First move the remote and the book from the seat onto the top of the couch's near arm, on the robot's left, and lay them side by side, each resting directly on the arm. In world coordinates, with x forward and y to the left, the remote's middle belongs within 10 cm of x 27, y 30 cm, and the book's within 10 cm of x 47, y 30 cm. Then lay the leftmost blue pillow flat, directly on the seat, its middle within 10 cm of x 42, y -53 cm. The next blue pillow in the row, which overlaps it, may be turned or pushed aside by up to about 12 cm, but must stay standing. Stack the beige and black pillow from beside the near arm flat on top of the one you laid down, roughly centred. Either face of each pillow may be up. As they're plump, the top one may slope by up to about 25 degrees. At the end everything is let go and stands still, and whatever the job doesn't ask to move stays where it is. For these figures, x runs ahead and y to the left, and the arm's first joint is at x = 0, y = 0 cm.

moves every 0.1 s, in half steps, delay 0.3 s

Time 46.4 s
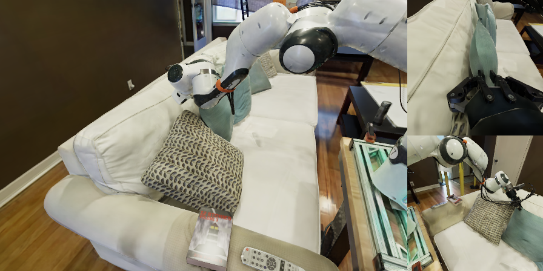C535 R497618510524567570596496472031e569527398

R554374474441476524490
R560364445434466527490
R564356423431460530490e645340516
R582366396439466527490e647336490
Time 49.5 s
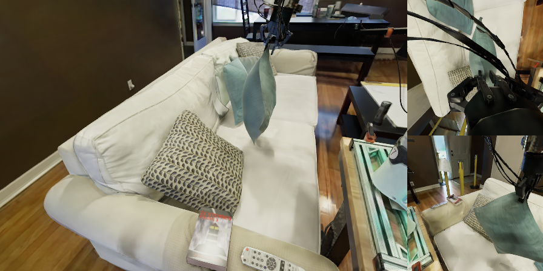C535 R568564491481598510587522456028e626463381

hold
R520504553504516500490
R541506604508532497490
R560512650511544497490
R571518682511548492490
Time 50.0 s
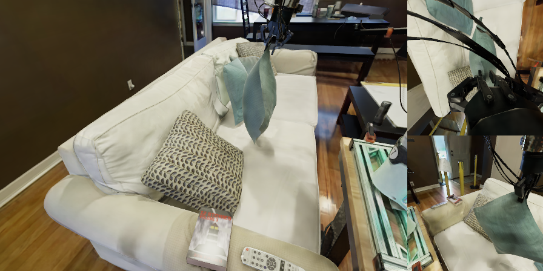C535 R568564491481598511586522455028e627463381

R570524697511550492490
R565528702510552494490
R560528704510552494490
R557528704511552492490
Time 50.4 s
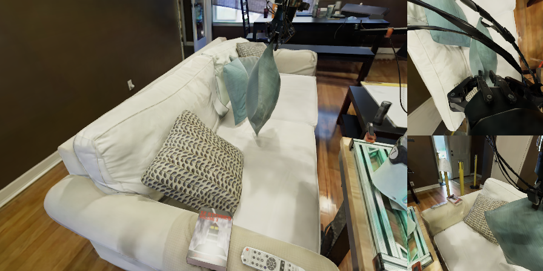C535 R578564510486597521573524437028e627467389

R555530704512554490490
R554532701512556490490
R512552630522564487490
R473568562532570485490
